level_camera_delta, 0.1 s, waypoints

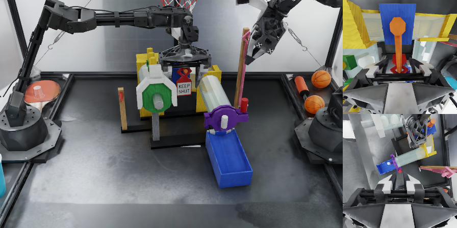R 200 432 840, -42 91 9, 21 1 98, 21. L 37 565 929, -1 100 0, 99 1 13, 70. Camera 729, 0 59 81, 100 0 0

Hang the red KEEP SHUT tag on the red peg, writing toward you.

R501501500500500500499 L499495500500502498459
